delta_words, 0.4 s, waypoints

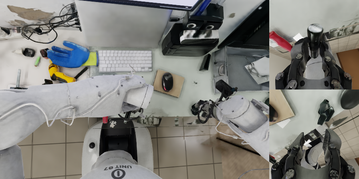R 383 639 -16, 5 100 7, 80 0 -60, 45. L 57 685 -22, 2 97 -23, 95 -9 -31, 22. Camera 757, 12 99 10, 99 -12 0

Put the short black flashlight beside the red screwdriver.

R right 0 open 1 L right 2 down 28 near 3 tipaway 2 ccw 12 tipleft 1 close 22
